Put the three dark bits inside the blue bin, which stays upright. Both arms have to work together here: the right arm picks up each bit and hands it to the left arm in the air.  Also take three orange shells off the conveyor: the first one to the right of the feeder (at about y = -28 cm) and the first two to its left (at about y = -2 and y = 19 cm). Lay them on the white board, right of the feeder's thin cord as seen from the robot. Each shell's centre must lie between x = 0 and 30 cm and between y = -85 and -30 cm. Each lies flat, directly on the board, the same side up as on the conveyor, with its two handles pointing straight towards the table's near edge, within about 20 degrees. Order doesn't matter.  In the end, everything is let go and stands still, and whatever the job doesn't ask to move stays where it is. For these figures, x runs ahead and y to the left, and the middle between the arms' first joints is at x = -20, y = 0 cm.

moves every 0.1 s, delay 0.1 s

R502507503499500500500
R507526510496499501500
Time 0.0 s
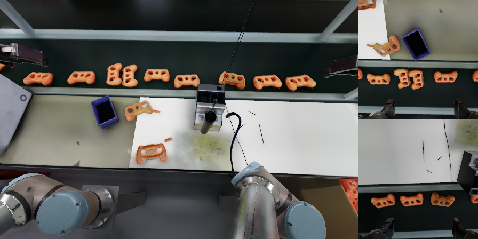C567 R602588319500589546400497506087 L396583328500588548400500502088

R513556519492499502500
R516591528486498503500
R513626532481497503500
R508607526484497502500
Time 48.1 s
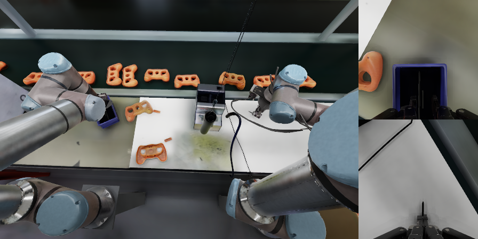C567 R591688336500600500556500583002 L400671336500600500410500456026

R500491499
R500488499
R500485500
R501484501
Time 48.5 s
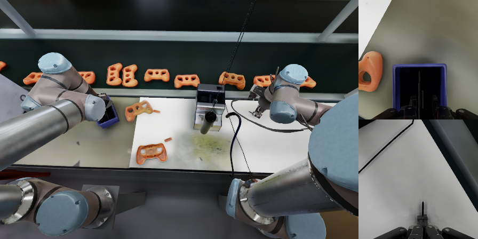C567 R591686336500600500556500583002 L400671336500600500410500456026

R501484501
R501487501
R501491501
R501494501
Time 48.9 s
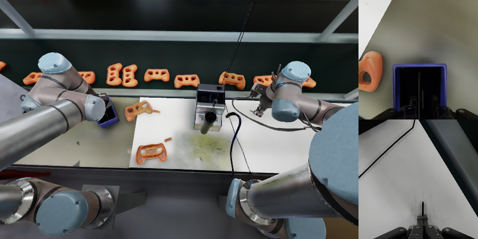C567 R591683336500600500556500583002 L400671336500600500410500456026

R501496501
R501497501
R501498501
R501498501
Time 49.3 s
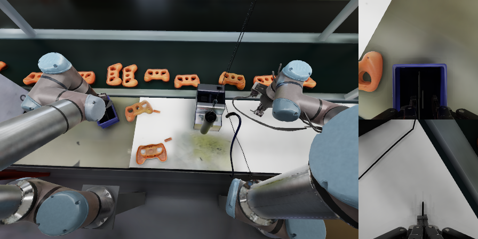C567 R591682336500600500556500583002 L400671336500600500410500456026

hold
R500498501500499501498
R499497502501497502498
R497494503502493503499
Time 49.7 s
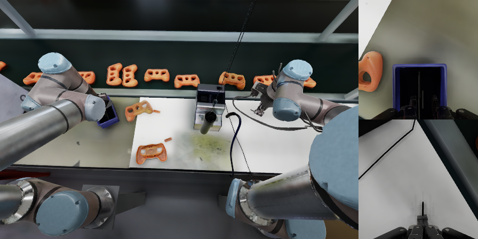C567 R591682336500600500556500583002 L400671336500600500410500456026

R494491506504489505498
R492486508506485506498
R490481510508481508498
R488477512510477509498
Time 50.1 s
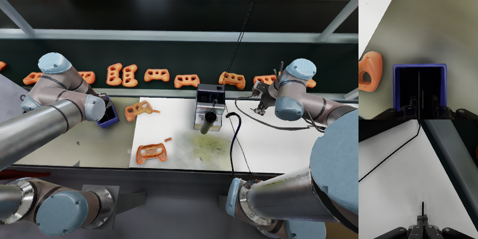C567 R590680337497600503549499587002 L400671336500600500410500456026

R486472514512473510498
R485467516515470510498
R484463517517467509498
R484459518520466509498
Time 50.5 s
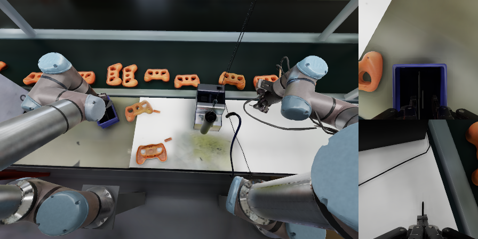C567 R587672341486598512526492596002 L400671336500600500410500456026

R484456518522464508498
R484452518524464507498
R484450518526464505498
R484448517527465503498
